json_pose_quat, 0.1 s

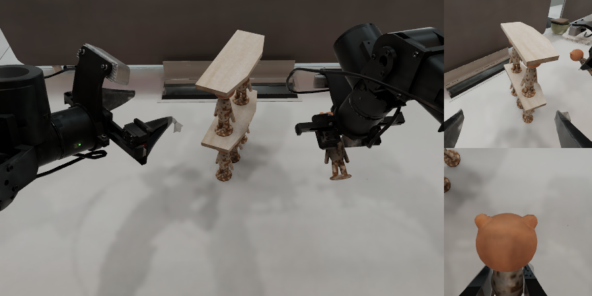R 475 -190 155, 32 4 -95, 11 -99 0, 30. L 456 124 254, 70 -65 -30, -68 -74 0, 86. Camera 71 8 603, 66 0 -75, 0 -100 0
{"right": {"position": [0.475, -0.190, 0.155], "rotation": [0.011, -0.985, -0.054, -0.165], "gripper": 0.030}, "left": {"position": [0.456, 0.124, 0.254], "rotation": [0.216, 0.753, -0.291, 0.550], "gripper": 0.086}}

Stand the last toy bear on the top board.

{"right": {"position": [0.492, -0.169, 0.224], "rotation": [0.014, -0.955, -0.048, -0.291], "gripper": 0.000}, "left": {"position": [0.442, 0.137, 0.240], "rotation": [0.247, 0.721, -0.328, 0.559], "gripper": 0.087}}
